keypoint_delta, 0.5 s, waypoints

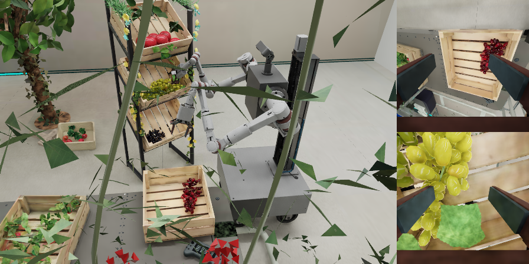R -219 984 2179, -57 66 49, -23 -70 67, 77. L -118 1010 1443, -31 94 -16, 94 33 11, 76. Camera 1419, 0 56 83, 100 0 0

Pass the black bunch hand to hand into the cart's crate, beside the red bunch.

R543425431498501496495494501 L501502503504502500495499501
